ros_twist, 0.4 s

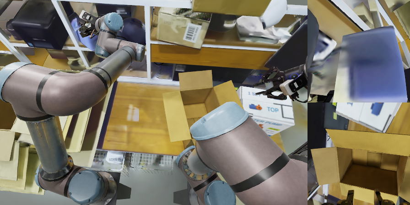R 421 -419 488, 17 49 -85, -93 -19 -30, 33. L 780 421 443, 49 67 -56, -78 63 7, 87. Camera -17 3 1090, 49 3 -87, 8 -100 1

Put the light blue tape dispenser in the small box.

right_twist: {linear: {x: 0.000, y: 0.000, z: 0.000}, angular: {x: 0.00, y: 0.00, z: 0.00}}
right_gripper: {position: 0.032}
left_twist: {linear: {x: 0.000, y: 0.000, z: -0.001}, angular: {x: 0.00, y: 0.00, z: 0.00}}
left_gripper: {position: 0.048}
